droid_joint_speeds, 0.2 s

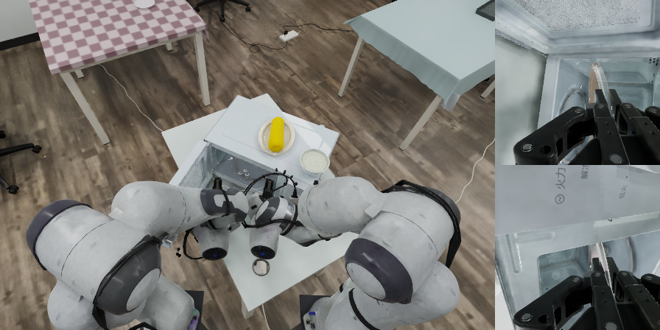R joints 50 -4 -8 -158 -119 129 66, 434 -48 164, 91 -8 -40, -40 7 -91, 9. L joints -26 -14 -4 -168 135 133 -66, 428 143 170, 91 9 -40, 40 -7 91, 9. Camera -135 28 1129, 56 1 -83, 4 -100 2

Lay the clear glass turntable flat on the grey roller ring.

[-0.01, 0.01, 0.00, 0.00, -0.02, -0.01, 0.00, 1.00, 0.00, 0.00, 0.00, 0.00, 0.00, 0.00, 0.00, 1.00]
